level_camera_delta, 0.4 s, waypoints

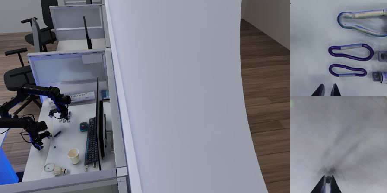R -740 1287 1098, -1 100 -3, 69 -1 -72, 7. L -587 1212 1330, 20 98 -4, -18 8 98, 11. Camera 1305, 0 60 80, 100 0 0

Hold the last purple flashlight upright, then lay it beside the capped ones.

R494400438501521499493 L477481447490448504511
